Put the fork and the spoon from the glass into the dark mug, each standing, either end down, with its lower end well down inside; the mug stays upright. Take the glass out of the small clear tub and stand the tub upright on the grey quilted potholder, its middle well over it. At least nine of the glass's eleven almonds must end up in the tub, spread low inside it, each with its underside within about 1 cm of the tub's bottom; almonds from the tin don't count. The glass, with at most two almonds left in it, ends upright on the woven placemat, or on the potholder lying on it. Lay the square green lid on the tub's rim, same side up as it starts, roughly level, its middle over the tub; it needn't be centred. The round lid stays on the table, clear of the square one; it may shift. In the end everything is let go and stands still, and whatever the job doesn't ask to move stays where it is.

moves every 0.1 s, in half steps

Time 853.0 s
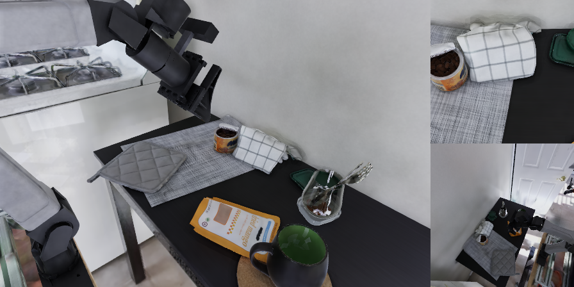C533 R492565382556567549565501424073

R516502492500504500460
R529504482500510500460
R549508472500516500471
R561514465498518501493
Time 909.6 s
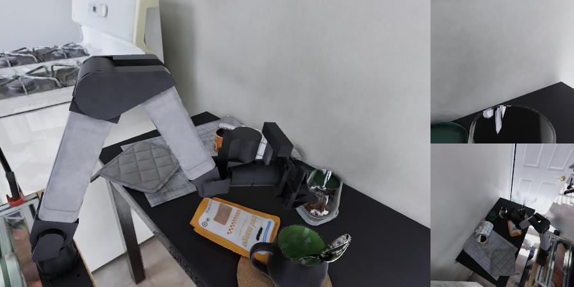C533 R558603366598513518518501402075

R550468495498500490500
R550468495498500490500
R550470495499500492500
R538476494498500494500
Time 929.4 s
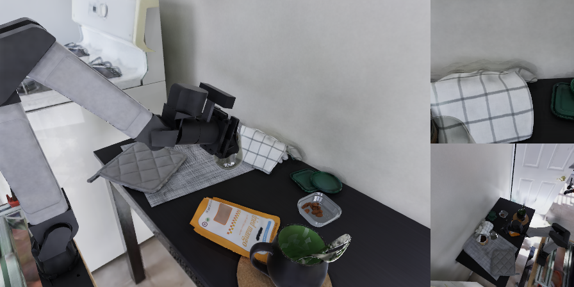C533 R515594392572536559562504422037

R567442463501508513500
R564454462500506515500
R566466459498506516500
R567484458495506519500
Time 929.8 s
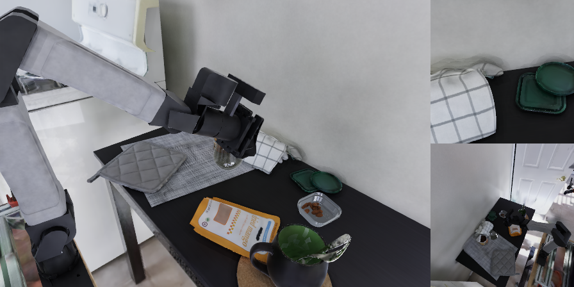C533 R525589382571548552555509417037

R567504458492506523500
R567512458491506521500
R567516458490506517500
R567518457490506517500
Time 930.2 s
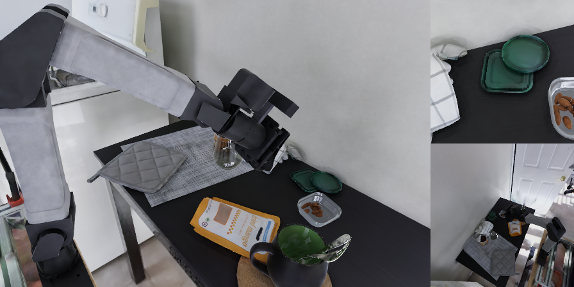C533 R533594373565563543547511412037

R567524457490506517500
R569530456490506517500
R564532460491504514500
R556530467492502512500
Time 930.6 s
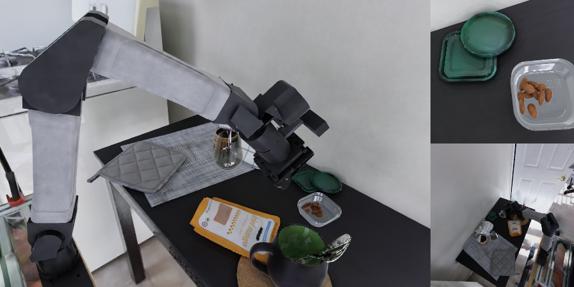C533 R541600365558574534540511409037

R547524473493502509500
R535512486
R534510489496498501500
R532512488496500501500
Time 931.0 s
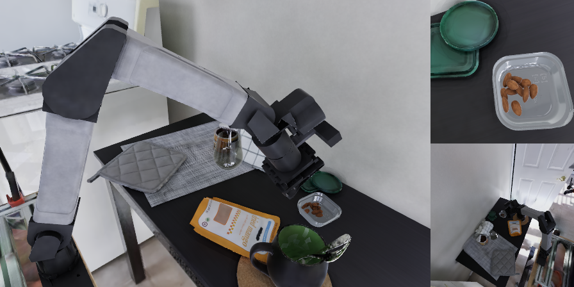C533 R544603362555577532538511408037

R533516485496500501500
R528516485497500503500
R529514486496500501500
R530510488496500501500
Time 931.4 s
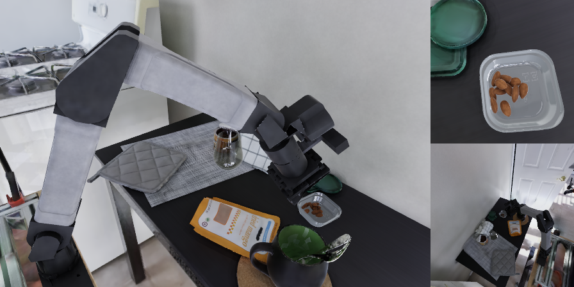C533 R546606359553579530536511407037

R528510489
R530512488496500501500
R524510490
R523506493
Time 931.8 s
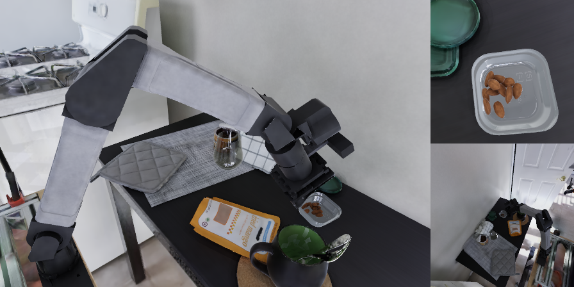C533 R547607358552581529536511407037

R520504496
R520502496
R518504497
R518504497
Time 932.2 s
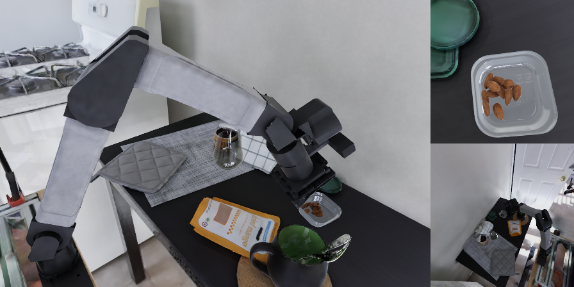C533 R548607358552581529536510407037

R514504497
R509502496
R506498498
R504498499
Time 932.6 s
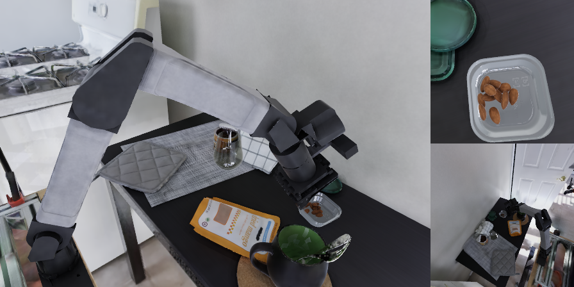C533 R550607358552581529536510407037

hold
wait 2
R514504497502498499500
R526508494504496500500
R542514488507492502500
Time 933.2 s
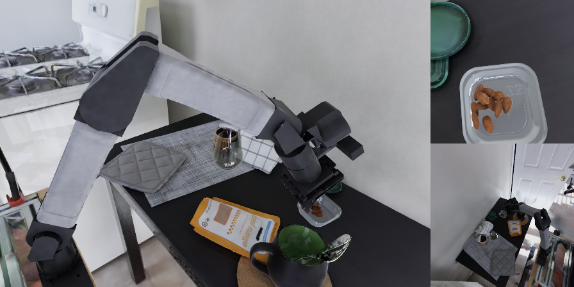C533 R553608357553580529537509407037

R547518488510486503500
R552520490512482502500
R554522494513480501500
R553524503513480501500
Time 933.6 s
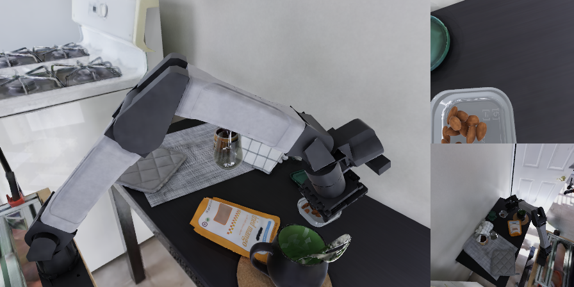C533 R564612353550579534541513410037

R547526510513482501500
R527518515512484502500
R516520524509488501500
R513518527507490502500
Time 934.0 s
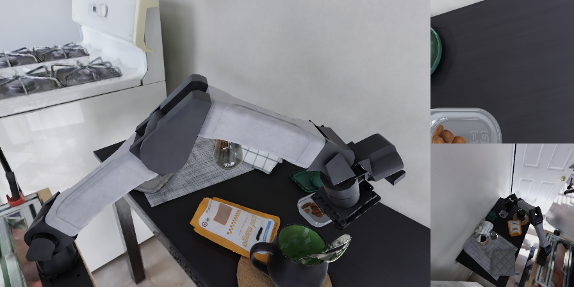C533 R570616353548578540546517413037

R513520527506492500500
R506518526505492502500
R501518525505492502500
R503514525504494500500
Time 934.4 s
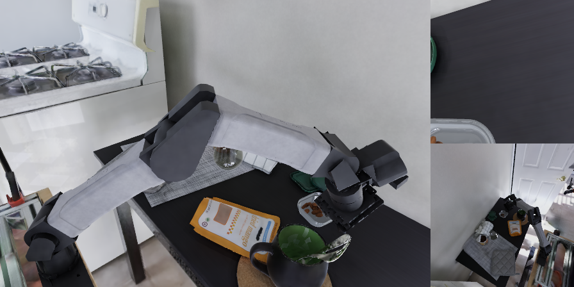C533 R572619354547578541547517413037

R501514525504494500500
R502514527504496500500
R503514529504496500500
R504512531504496500500
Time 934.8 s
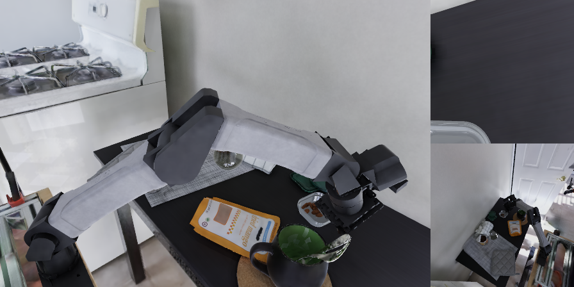C533 R573622354547578541547518413037

R501506530504496500500
R498502529504496500500
R496500529504496500500
R496500529504496500500
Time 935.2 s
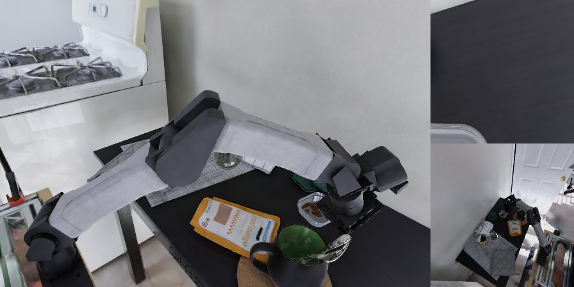C533 R573622354547578541547518413037

R496500529504496500500
R497502525
R498500516
R498500505
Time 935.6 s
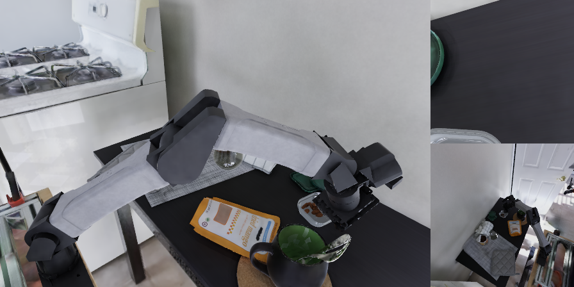C533 R573622358546578543549519415037

hold
hold
hold
hold
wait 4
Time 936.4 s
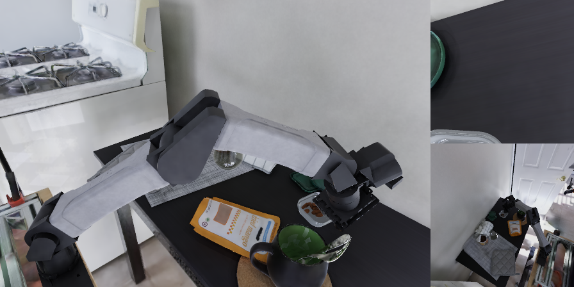C533 R573622358546577544549519415037

R499502498500500500464
R499502498500500500464
R497502499498500501479
R497504499
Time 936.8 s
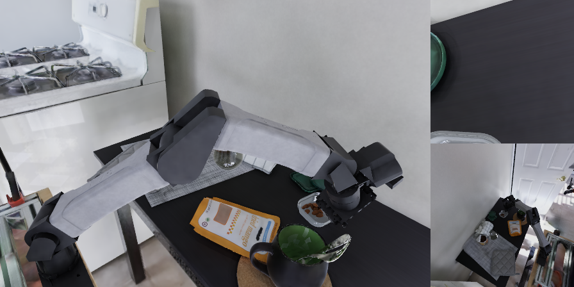C533 R573622358546577544549520415002

R497504497
R499504496
R499496496
R499490496
R499470496
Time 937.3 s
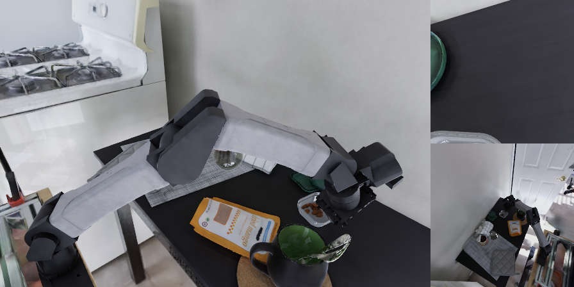C533 R573622358546577544548520415002

R500450496
R507424497
R514402499499500492498
R519420499500500489499
